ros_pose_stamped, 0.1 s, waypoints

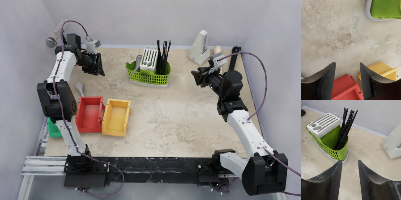R 368 -193 279, 86 50 -10, 51 -86 -1, 30. L 449 280 144, 38 -43 -82, -31 -89 33, 42. Camera -152 11 975, 47 0 -88, 1 -100 0
right_pose: {position: {x: 0.3678, y: -0.1929, z: 0.2788}, orientation: {x: -0.716, y: -0.193, z: -0.646, w: 0.178}}
right_gripper: {position: 0.0302}
left_pose: {position: {x: 0.4492, y: 0.2797, z: 0.1441}, orientation: {x: 0.946, y: -0.114, z: 0.227, w: 0.200}}
left_gripper: {position: 0.0417}

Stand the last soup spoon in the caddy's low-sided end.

right_pose: {position: {x: 0.3683, y: -0.1932, z: 0.2795}, orientation: {x: -0.719, y: -0.194, z: -0.643, w: 0.181}}
right_gripper: {position: 0.0305}
left_pose: {position: {x: 0.4295, y: 0.3272, z: 0.1315}, orientation: {x: 0.978, y: 0.016, z: 0.176, w: 0.112}}
left_gripper: {position: 0.0407}
